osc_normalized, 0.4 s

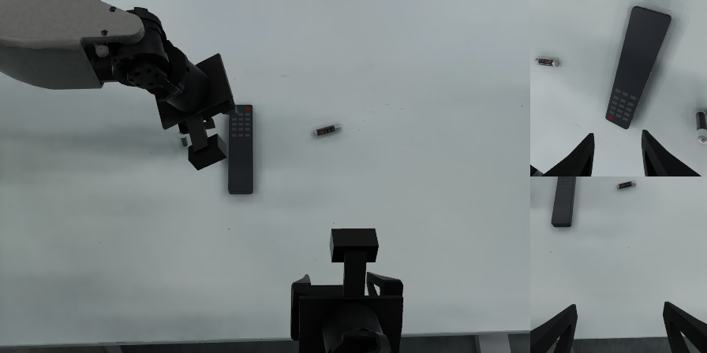R 558 -131 155, 36 57 -74, 84 -55 -1, 69. L 578 164 97, 39 -9 -92, -87 29 -40, 37. Camera 404 -213 805, 22 34 -91, 83 -55 0

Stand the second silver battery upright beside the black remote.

[0.000, 0.000, 0.000, 0.000, 0.000, 0.000, -0.55, 0.161, -0.044, 0.009, -0.342, 0.037, 0.298, 0.16]
